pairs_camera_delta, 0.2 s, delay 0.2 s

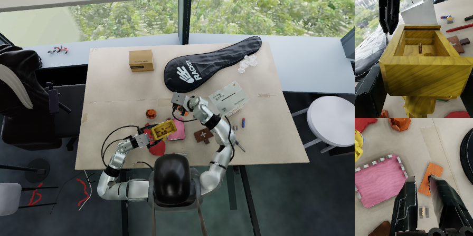R 11 -52 951, -50 6 86, 29 -93 23, 15. L -89 65 907, 87 -39 32, 39 92 5, 62. Camera 1039, 0 -33 -94

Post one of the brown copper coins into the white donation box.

R: position x=+8 y=+24 z=-49 rotation rx=+4.6 ry=+0.8 rz=-12.6 grip=-1 | L: position x=-2 y=-2 z=+0 rotation rx=-0.1 ry=-0.5 rz=-0.2 grip=-41
